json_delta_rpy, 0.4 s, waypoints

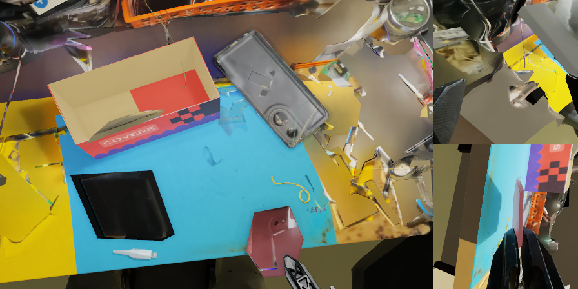R 116 -163 45, 82 46 -34, 30 17 94, 3. L 160 354 254, 70 -40 -59, -47 -88 4, 82. Camera 134 6 846, 17 -9 -98, 0 -100 9

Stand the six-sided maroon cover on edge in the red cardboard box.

{"right": {"position": {"x": 108.2, "y": 64.7, "z": 91.7}, "rotation": {"roll": 10.7, "pitch": 11.5, "yaw": 14.8}, "grip": 0.00}, "left": {"position": {"x": 0.0, "y": -0.2, "z": 0.1}}}
